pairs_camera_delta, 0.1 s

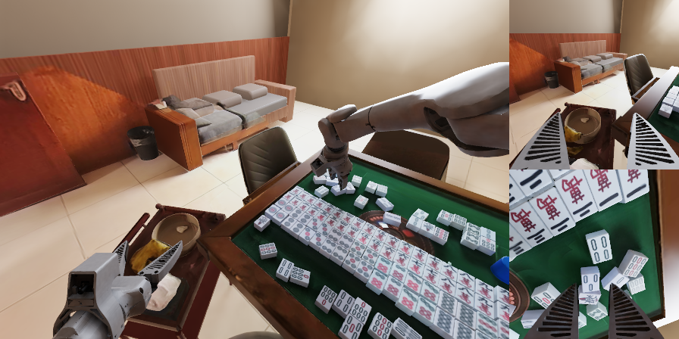R 347 54 857, 33 56 76, -38 -66 65, 53. L -245 186 496, -3 -25 97, 100 1 3, 119. Base. Camera 583, 0 -81 -59

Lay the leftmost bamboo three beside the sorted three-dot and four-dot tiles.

R: position x=+3 y=-1 z=+2 rotation rx=+0.0 ry=-0.1 rz=+0.0 grip=+2 | L: position x=+0 y=+0 z=+0 grip=-1 | base forward=+0 left=+0 turn_left=+0.0
